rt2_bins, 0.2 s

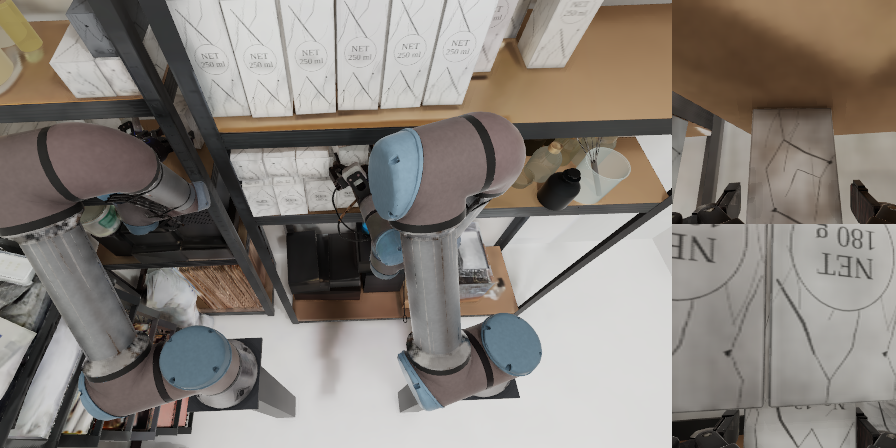R 489 -27 151, 97 24 -5, -24 97 0, 87. L 653 474 79, 90 -26 -36, 27 96 0, 87. Camera -147 26 876, 50 0 -86, -4 -100 -2

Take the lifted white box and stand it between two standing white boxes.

0 131 128 128 128 127 131 9 88 146 137 137 148 129 0
